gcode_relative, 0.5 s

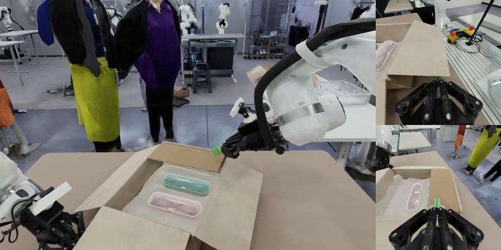R 547 -81 160, 29 79 -53, 94 -35 0, 0. L 282 240 48, -29 -79 -54, -94 34 1, 2. Camera -99 -18 565, 90 3 -44, 3 -100 -2

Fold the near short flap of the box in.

T1 G91 G1 X0.1 Y0.0 Z-0.9
T2 G91 G1 X-4.3 Y-5.4 Z57.9 A0.0 B0.0 C0.0 S1.9
